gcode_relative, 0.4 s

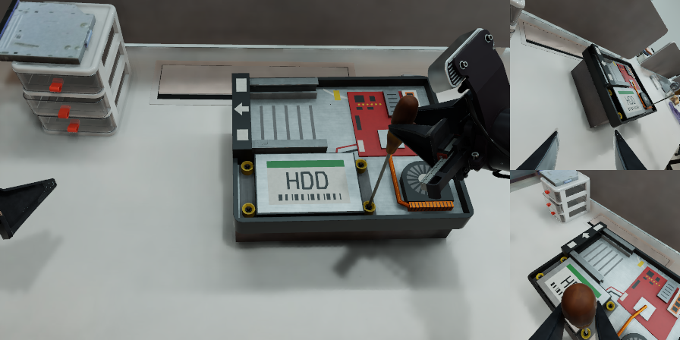R 342 -176 285, 60 65 -48, 74 -67 1, 23. L 297 240 213, 71 -64 -29, -31 -65 69, 44. Camera -11 -3 701, 57 -1 -82, 0 -100 2

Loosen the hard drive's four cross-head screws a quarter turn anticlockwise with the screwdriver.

T1 G91 G1 X-8.4 Y1.1 Z17.9 A0.0 B-0.1 C-5.4 S0.0
T2 G91 G1 X0.0 Y0.0 Z0.0 A0.0 B0.0 C0.0 S44.2
